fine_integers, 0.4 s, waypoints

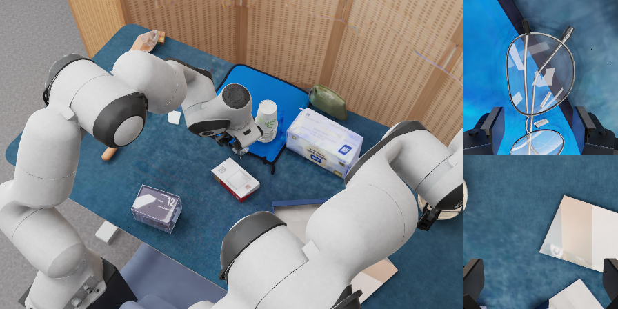R 505 -463 288, 0 -2 -100, -100 3 0, 85. L 585 105 32, 21 13 -97, -91 40 -14, 50. Camera -118 -309 1319, 43 26 -86, 52 -86 0
50498,-46326,28816,21721,-22483,207,8496,58475,10543,3202,-15954,24136,-13,4992

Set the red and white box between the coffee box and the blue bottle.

50498,-46325,28817,21733,-22484,195,8495,57781,10059,9544,-16790,24408,3,5010
